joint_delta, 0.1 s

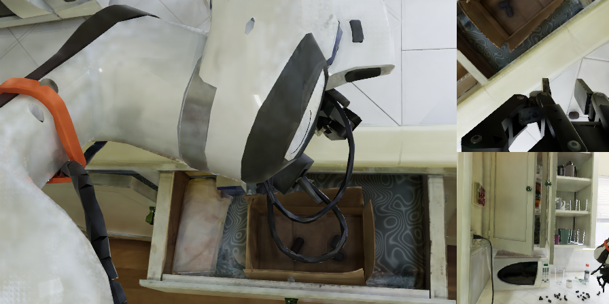R joints -10 5 -30 -128 7 135 20, 427 -340 94, 5 1 -100, 90 43 5, 33. Camera 174 -311 711, 38 11 -92, -35 -90 -26

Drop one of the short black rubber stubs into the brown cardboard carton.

R449718511757584408499501
